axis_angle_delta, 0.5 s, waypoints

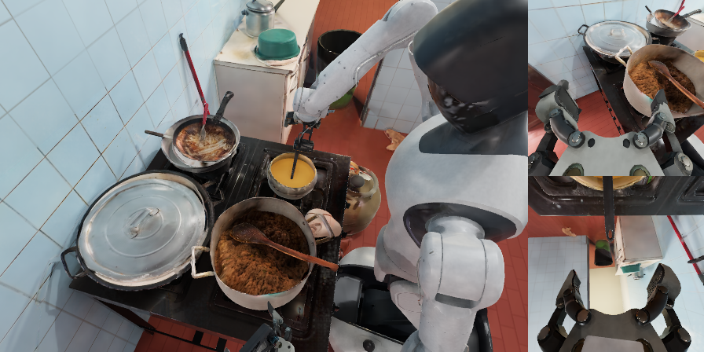R 427 -281 226, 18 -50 -84, 98 19 9, 120. L 356 445 269, 88 -38 -28, -39 -92 3, 121. Camera 271 562 988, 21 -58 -79, -94 -34 0

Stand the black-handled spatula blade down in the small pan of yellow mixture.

done
